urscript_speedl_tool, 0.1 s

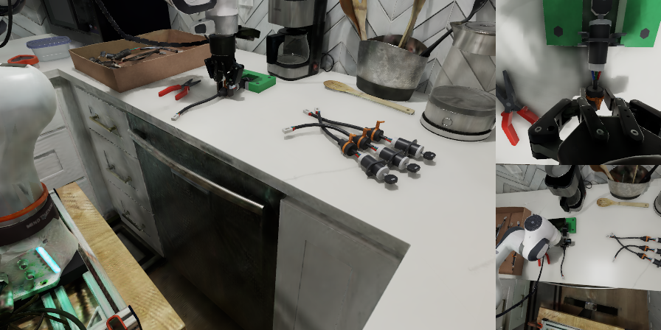R -76 373 917, 0 100 -1, 78 -1 -63, 33. Camera 392, -1 58 81, 100 2 0

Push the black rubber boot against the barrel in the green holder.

speedl(in_tool([0.000, 0.000, 0.000, 0.00, 0.00, 0.00]), a=5)
rq_move(255)
